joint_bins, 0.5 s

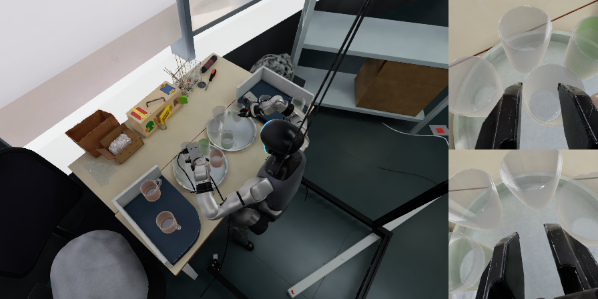R joints -36 -63 -4 -18 97 70 -31, 338 -183 156, 76 21 -61, 28 -96 2, 19. L joints -50 72 -17 -17 -96 63 21, 343 149 155, 71 -34 -62, -44 -90 -1, 24. Camera -148 498 1164, 34 -39 -85, -76 -65 0

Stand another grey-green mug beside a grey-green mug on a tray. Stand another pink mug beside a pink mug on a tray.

157 108 93 137 121 132 153 65 128 140 134 165 138 127 115 78
